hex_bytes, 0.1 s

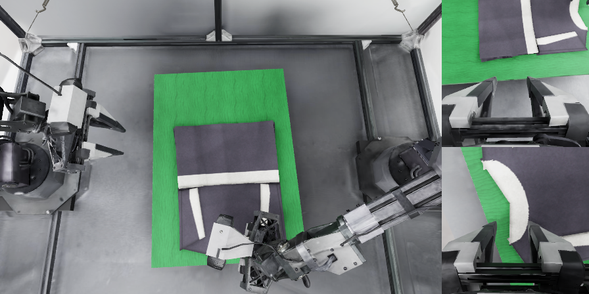R 56 703 -21, -24 97 7, 22 -1 98, 42. L -204 557 182, 65 76 0, -1 1 -100, 41. Camera 799, 0 96 29, 100 0 0

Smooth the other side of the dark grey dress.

80180580080080080067280080080080080080066A
